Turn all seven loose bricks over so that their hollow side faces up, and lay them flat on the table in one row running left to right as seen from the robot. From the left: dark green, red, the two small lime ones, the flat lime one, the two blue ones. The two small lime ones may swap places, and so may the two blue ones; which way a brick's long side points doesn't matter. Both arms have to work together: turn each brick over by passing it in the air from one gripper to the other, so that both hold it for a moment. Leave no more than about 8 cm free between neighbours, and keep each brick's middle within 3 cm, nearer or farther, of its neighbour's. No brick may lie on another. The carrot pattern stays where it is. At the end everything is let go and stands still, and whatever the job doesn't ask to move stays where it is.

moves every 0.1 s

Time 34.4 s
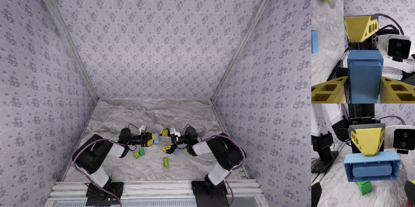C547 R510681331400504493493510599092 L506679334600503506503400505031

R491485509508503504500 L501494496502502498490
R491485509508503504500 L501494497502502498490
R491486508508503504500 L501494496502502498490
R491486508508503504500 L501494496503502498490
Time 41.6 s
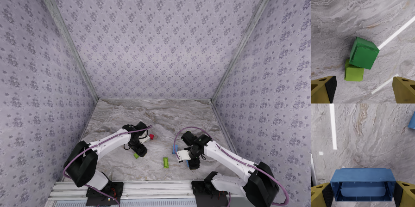C547 R558705309497600497491502600063 L478704324512599499575491435063

R511525498499507493490 L479505494501501517500
R508522499499505496490 L482503494499500512500
R507520498499505497490 L484502492497499509500
R507520496498504496490 L486502491496499507500
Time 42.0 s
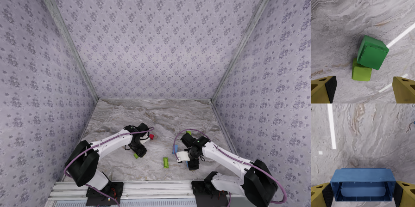C547 R559709309498600498493502600063 L476705325505600503575498434063

R507517496498504496490 L487502490495499507500
R507517496498504496490 L488502490495499506500
R507518495498504496490 L488502490495499506500
R508518494497504496490 L488501490495499506500
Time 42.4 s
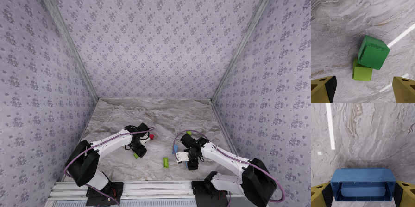C547 R559711310498600499493501600063 L476705325505600503575499434063

R508516494497504496490 L488501489495499506500
R508515494497504496490 L488501489495499506500
R508513494497504496490 L488501490495499506500
R509512493497504496490 L488501490495499506500
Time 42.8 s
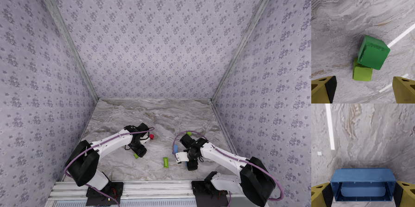C547 R558713310498600499493501600063 L476705325505600503575499434063

R509510493497504496490 L488501489495499506500
R509510492497504496490 L488501489495499506500
R509510492496504496490 L488501489495499506500
R509509492496504496490 L488501489495499506500
R509509492496504496490 L488501489495499506500
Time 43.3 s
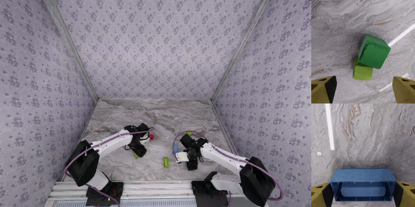C547 R558713310498600500493500600063 L475705325504600503575499434063

R509509492497504496490 L489501490495499505500
R510509492497504495490 L492501493496499504500
R510509492497504495490 L495500495498499503500
R509509492496504496490 L497500497
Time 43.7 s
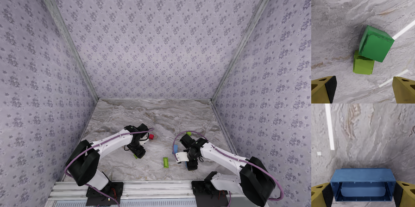C547 R558713310498600500493500600063 L473706323501600500575500434063

R509509492496504496490 L498499498
R509509492496504496490 L498499498
R509509492496504496490 L498499498
R509509492497504496490 L498499498
R510509492497504495490 L498499498
R510509492497504495490 L498499498
R509509492496504496490 L498499498
R509509492496504496490 L498499498
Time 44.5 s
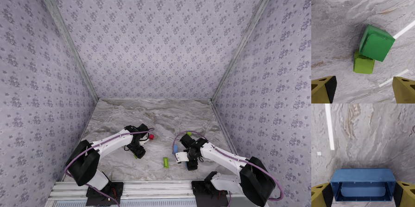C547 R558713310498600500493500600063 L473706323500600500576500435063

R509509492496504496490 L499499498
R509509492496504496490 L499499499
R509509492497504496490
R509509492497504496490
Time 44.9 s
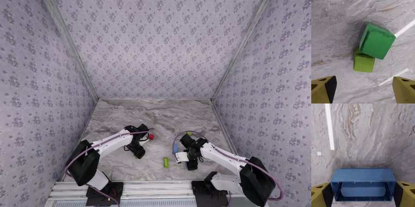C547 R558713310498600500493500600063 L473706322499600499576500435063

R510509492496504495490
R509509492496504496490
R509509492496504496490 L501506501500504500500
R509509492496504496490 L501513501500507500500
R509509492497504496490 L501519501500510500500
R510509492497504495490 L501524501500511499500
R508508493497503496490 L501522501501510499500
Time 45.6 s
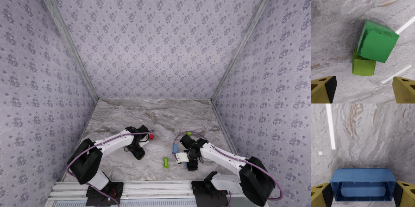C547 R559714310499600499494501600063 L472709321498600497572500430063

R507507495497503497490 L503519503501508498500
R507507495497503497490 L504516504502505498500
R506506495498503497490 L503516504502504498500
R506506495498502497490 L502515502501503498500
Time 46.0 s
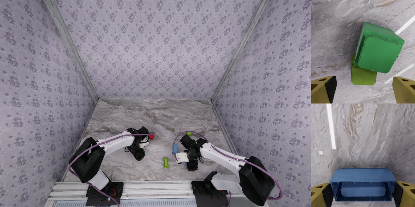C547 R559714310499600498494502600063 L472713322498600498569500428063

R506506495498502497490 L502514502501503498500
R506506495498503497490 L502514502501502498500
R506506495498503497490 L502513502
R506506495498503497490 L502512502
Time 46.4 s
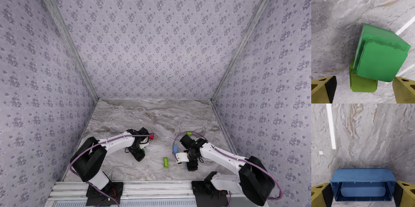C547 R559714310499600498494502600063 L472715322498600498569500427063

R506506495498502497490 L502510502
R506506495498502497490 L502508501
R505505495498502498490 L501507500
R505505496498502498490 L500507500
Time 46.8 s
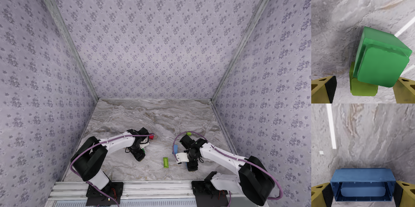C547 R559715309500600498495502600063 L473716322499600499569500427063

R505505496498502498490 L500507500
R505505496498502498490 L500507500
R505505495498502498490 L501506500
R505505495498502498490 L500506500
R505504495498501498490 L501505500
R505504495498501498490 L501505500
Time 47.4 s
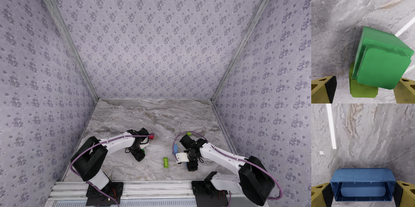C547 R559715309500600498495502600063 L472716322499600499569500427063

R505504496498501498490 L501504500
R505505495498501498490 L500504500
R505504495498501498490 L500504500
R504504495498501498490 L501504500
R505504495498501498490 L500504500
R505504495498501498490 L500504500
R505504496498501498490 L500504500
R505504495498501498490 L501504500
R505504495498501498490 L501504500
R504505495498501498490 L501504500
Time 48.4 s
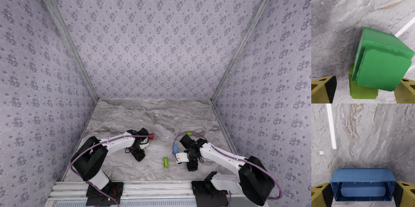C547 R559715309500600498495502600063 L473717322499600499568500427063

R504504495498501498490 L500503500
R505504495498501498490 L500503500
R505504496498501498490 L500503499
R505504496498501498490 L501502499
R505504495498501498490 L501502500
R504502495498501498520 L501502500500501499460
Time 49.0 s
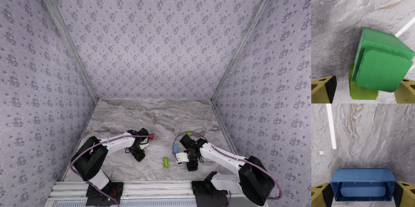C547 R559715310500600498495502600063 L472717322499600499568500427063

R505499495498501498520 L501502500500501499460
R505496496498501498514 L501502500500501500477
R505493496498501498500 L500502500500501500491
R504485496 L500502500500501500492
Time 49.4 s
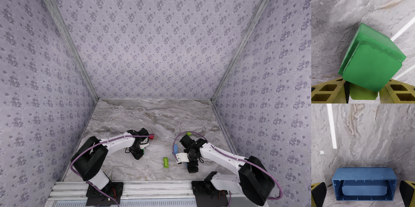C547 R560714309500600497495503600081 L472717322499600499568500427031

R503478497 L500502500500501499492
R500472500499501502500 L500495500
R498470501500501505500 L500488500
R496473500499501511500 L501478500
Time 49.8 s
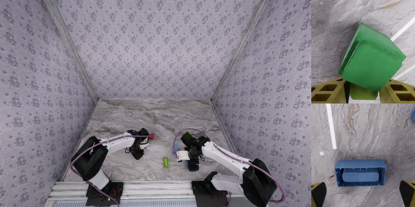C547 R559708311498600499497501600081 L472717322499600499568500426031

R492475499497499516500 L501468500
R485478500496498521500 L504460502499499495490
R479480501497496524500 L504457501498497492490
R472479503498495525500 L506461498494494486490
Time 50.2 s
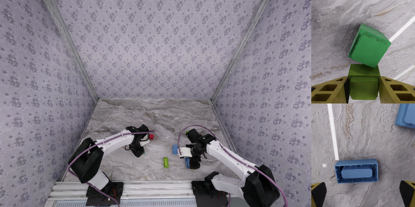C547 R559705312486599498500502600081 L474709324500600499568499427031

R468477506499495527500 L508464497491492480490
R464475511501495528500 L513468497489490476490
R463474514502496529500 L519469497489491474490
R462474515502496529500 L525468498490491472490
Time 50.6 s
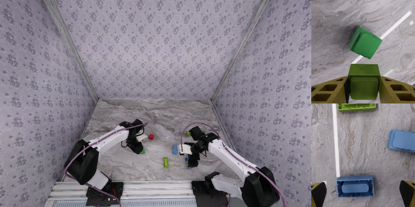C547 R551701314464593495499505600081 L475702324520598490574478437031

R462474516502496529500 L529465500490491471490
R463473517502496530500 L530463501490490470490
R463472518502497530500 L532461503491489469490
R463470519503497530500 L532462503490488469490
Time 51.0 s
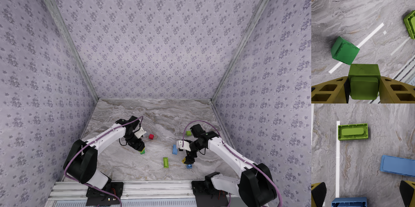C547 R544697317444583494499507600081 L481697325542589483573455448031

R462469519504497531500 L533462506491488469490
R463468519504497531500 L534462509492488468490
R464467519503498531500 L533463510493487468490
R465468518502499531500 L532466509492487467490
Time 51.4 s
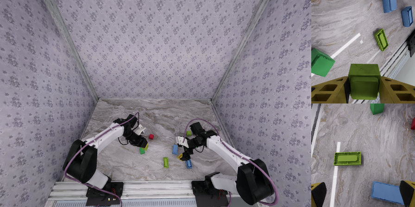C547 R535692322427568495496504600081 L489691326564575481566434463031

R467469516501499531500 L530467508492488467490
R468471515500499531500 L530467509492488467490
R469472513499498530500 L530464511493488467490
R469471514499498530500 L530463512494488467490
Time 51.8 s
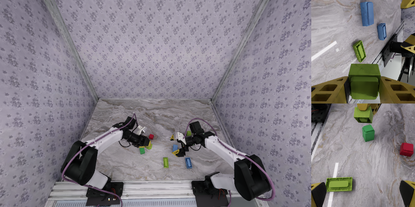C547 R528688327413550497498504600081 L496689327582556485553417481031

R469468514500498530500 L530461513495489466490
R471469513501497530500 L528460513496489466490
R473468511502496530500 L526459513497490466490
R477468510503496530500 L524456511499491465490
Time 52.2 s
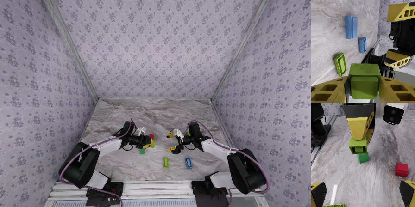C547 R521686331404529499501507600081 L501688330594535495535406499031

R480467509504495530500 L523454510500492464490
R480465506506495527500 L519459508500493467490
R478466503508495524500 L515464504500494470490
R475468497509494519500 L511465500502496476490
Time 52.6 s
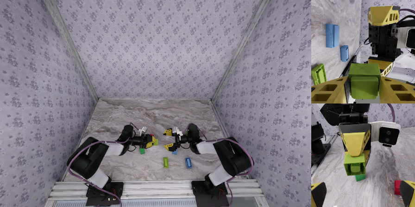C547 R515684335401511499500510599081 L506686332599516502516402508031

R476471494509495514500 L507463500506498481490
R483474495509497510500 L504464501508499485490
R487479499508500506500 L502470501509500489490
R489486503505501504500 L501480499507500493490
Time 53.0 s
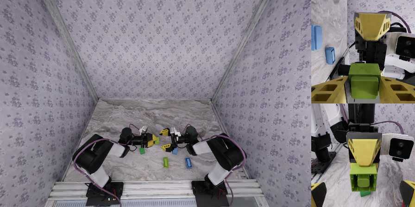C547 R510680332400503494495506600081 L507680333600505503505400507031

R488490504504501503500 L501485499506500495490
R490490505505501503500 L500488498506500496490
R490490506505501503500 L500489498506500496490
R489490505505501503500 L500489498506500496490
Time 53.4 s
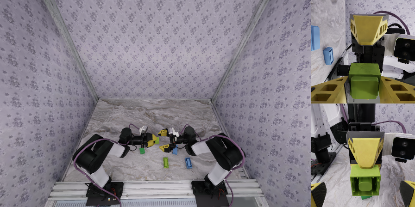C547 R507680332400503494494507600081 L507680333600504503504400507031

R490489504505501503500 L500489498506500497490
R491490503505501503500 L501490499505500497490
R492490503505502503500 L501491499505500497490
R493490504505502503500 L501490499505500497490
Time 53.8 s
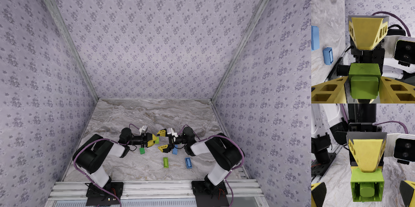C547 R506680331400503494494506600081 L507679333600504503504400507031

R495490505504501503500 L501490498505500497490
R496490505504501503500 L500490499505500497490
R497490505505501503500 L501490499505500497490
R497490505505501503500 L501490498505500497490
R497490505505501503500 L500491498505500497490
R497490505505501503500 L500490499505500497490
R497490505505501503500 L501490498505500497490
R497490505505501503500 L501490498505500497490
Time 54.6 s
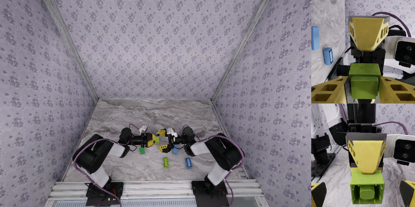C547 R505680331400503495495506600081 L507679333600504503504400507031

R497491504504500503500 L501490498505500497490
R497493502503500502500 L500490498505500497490
R498497501 L500490498505500497490
R499498500 L500491498505500497490
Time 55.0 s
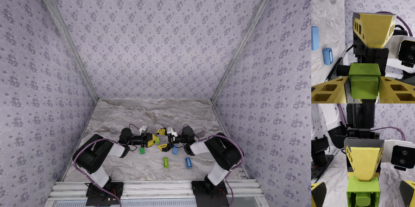C547 R505678332400501495495503600081 L507679333600504503504400506031

L500491499505500497490
L500491499505500497490
L500492499504500498490
L500492499504500498490
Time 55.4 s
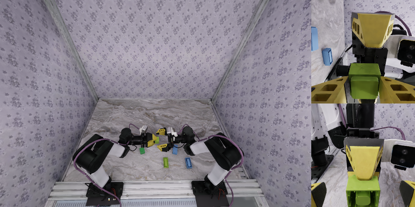C547 R504678332400501495495503600081 L507679333600503504503400506031

L500493499504500498490
L500493499504500498490
L500493499504500498490
L500493499504500498490
L500493499504500498490
L500493499504500498490
L500494499503500498490
L500495499
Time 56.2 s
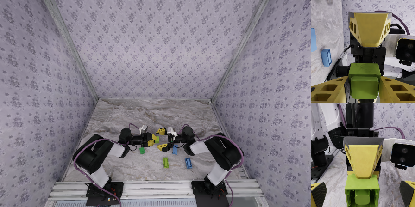C547 R504677332400501495495502600081 L507678333600502504502400503031

L500497499
L500498499
hold
hold
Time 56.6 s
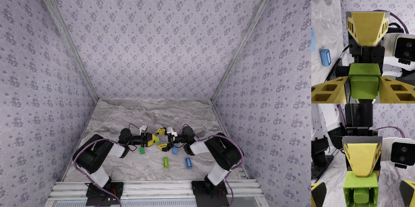C547 R504677332400501495495502600081 L507677332600502504501400502031

hold
hold
R500500500500500500460
R500500500500500500460
R500500500500500500460
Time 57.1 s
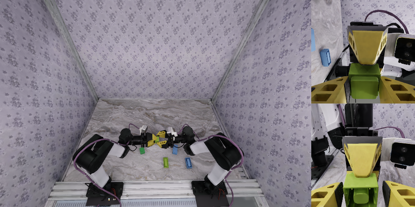C547 R504677332400501495495502600037 L507678332600502504501400503031

R500500500500500500479
R500500500500500500489
R500500500500500500491
R500500500500500500491
R500500500500500500491
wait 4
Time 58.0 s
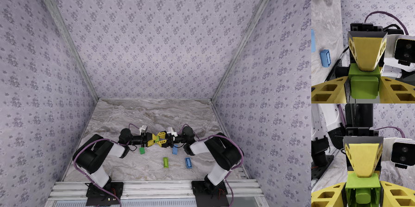C547 R504677332400501495495503600031 L507678333600502504501400503031

L500499500500501500540
L500499500500501500540
L500499500500501500537
L501499500500500500513
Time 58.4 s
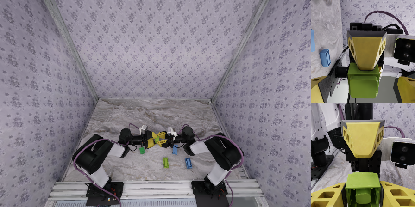C547 R504677332400501495495503600031 L507677332600501504501400503078

L500499500500500500507
L500500501
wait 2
R503500500 L496501501
R506500500 L492501501
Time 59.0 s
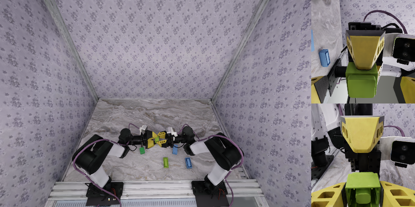C547 R504677332400501495495503600031 L507677332600501504501400502081

R510502499500500496490 L483502501503499503500
R513503496500500492490 L475502502506497505500
R514506493501499484490 L468502505511494510500
R513510490501499478490 L466507505513492515500
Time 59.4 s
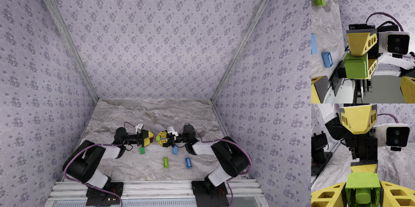C547 R506675332400508497497500600031 L500673333600503508504400491081

R509518486499498472490 L465513505514491518500
R509530483496499468490 L463520506513491520500
R507541478494500466490 L462524509511490521500
R505543472493499465490 L461521511512490522500
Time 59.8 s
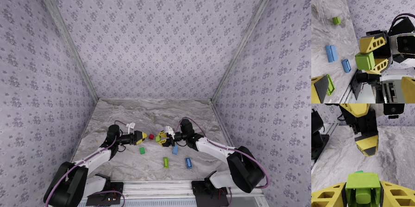C547 R506678331405532498497499600031 L488673334597516521521406475081

R505540470495499465490 L460515511514490521500
R506533473497499466490 L459512511515490521500
R507528475499499467490 L458511510515490521500
R508527476499500468490 L459510510515490521500
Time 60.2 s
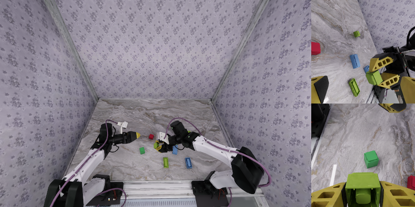C547 R504685324419559497496500600031 L476674338589527536540417462081

R509528477498500468490 L459507509516490521500
R510531478498501467490 L459506509517490520500
R510532479497501466490 L458504509517491520500
R511531478497502466490 L458502510517491520500
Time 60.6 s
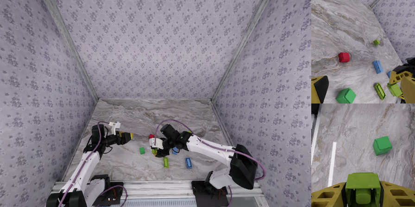C547 R502690318436577497494499600031 L465674340580533550557432454081

R512528479497503466490 L458500511517491520500
R514527479497503466490 L459498510518491520500
R515525481497504466490 L459497510518491520500
R517523482497504465490 L459497510518491520500
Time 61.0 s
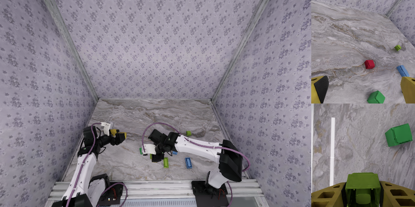C547 R498697313464593499493499600031 L451673344566536566574456450081

R520524484497504465490 L462499509518491519500
R522526485498504465490 L465500509518491519500
R525530486497504468490 L470501508519491519500
R526532487497503471490 L472501508519490519500
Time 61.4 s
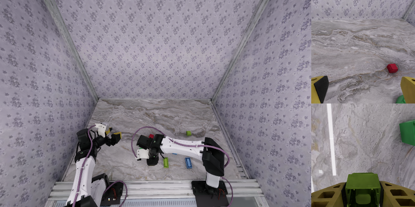C547 R496703310485599500494499600031 L442673346555533577584475451081

R526531490497503479490 L476499508517491517500
R524526493497502485490 L480498508514492514500
R521518494497502490490 L484497507510494511500
R520519493497502491490 L487499505506495507500
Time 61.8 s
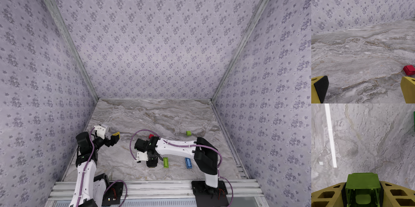C547 R498709309496600500495499600031 L438673347546528585589494454081

R520522493497501491490 L489500504503496505500
R519523493497501492490 L491502503501497503500
R518520493497501492490 L492503502500497502500
R517518493497501493490 L493503502500497502500
